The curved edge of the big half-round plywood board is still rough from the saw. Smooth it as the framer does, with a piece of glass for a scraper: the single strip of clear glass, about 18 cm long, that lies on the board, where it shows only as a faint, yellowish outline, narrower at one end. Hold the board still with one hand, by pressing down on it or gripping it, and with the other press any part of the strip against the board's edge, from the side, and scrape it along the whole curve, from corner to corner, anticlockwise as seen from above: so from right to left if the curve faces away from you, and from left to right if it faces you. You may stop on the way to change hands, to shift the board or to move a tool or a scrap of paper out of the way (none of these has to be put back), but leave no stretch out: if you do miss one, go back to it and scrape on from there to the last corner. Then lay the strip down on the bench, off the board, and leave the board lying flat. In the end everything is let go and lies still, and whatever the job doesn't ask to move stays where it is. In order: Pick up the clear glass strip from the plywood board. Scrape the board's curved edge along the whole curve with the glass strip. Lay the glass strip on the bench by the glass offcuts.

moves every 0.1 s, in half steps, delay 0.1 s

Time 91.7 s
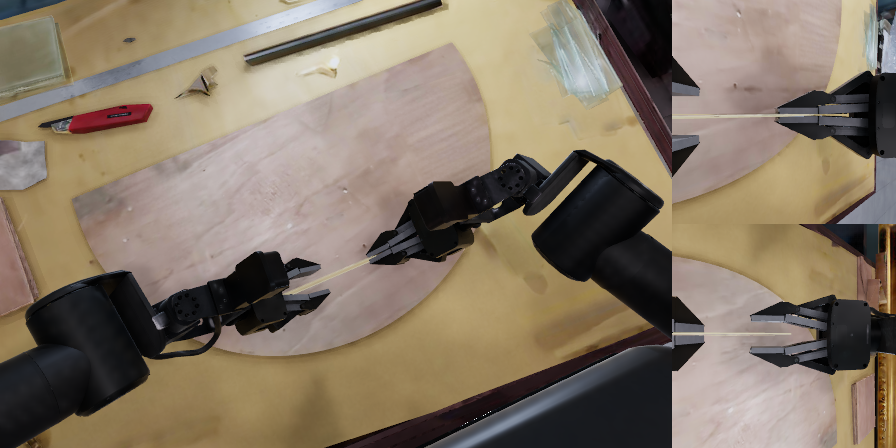C575 R515684289426561470462500592002e620645249 L494689282572563529538500407030e408600217

R543494506501502498499 L471474497499498502500
R558494501 L464466503499496504500
R557502469501506492499 L485480550496490511500
R552508443502510488499 L511498588492486516500
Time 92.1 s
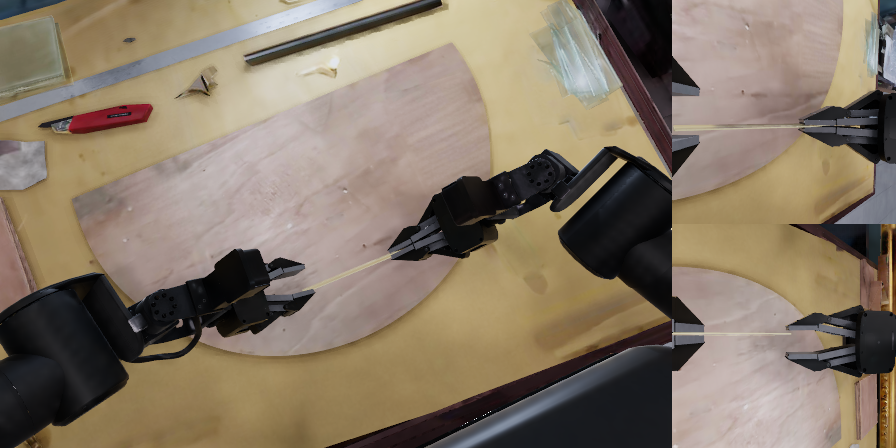C575 R523683290427562472464499593002e626642246 L489686282570565530541498409030e407597215

R545510417501508487499 L538506618492484520494
R546514410501510486499 L543516633491480524494
R542512409501510487499 L551520634489482523487
R540510413501508487499 L547522632489484523487
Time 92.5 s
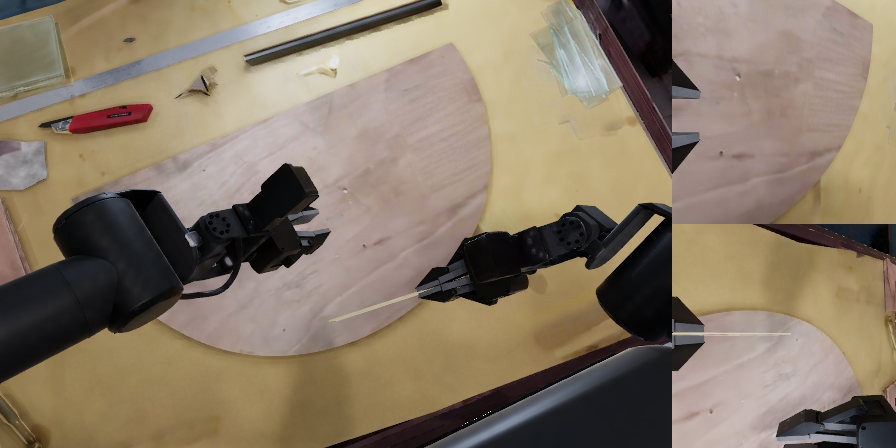C575 R532685276431569479471499596002e635634234 L495689305554578532553498415024e416597236

R528508438499506491499 L534536601493488519488
R516504459500502496499 L524548570496490511491
R508504484 L508552529496494505492
R503500493 L505538508499498502494
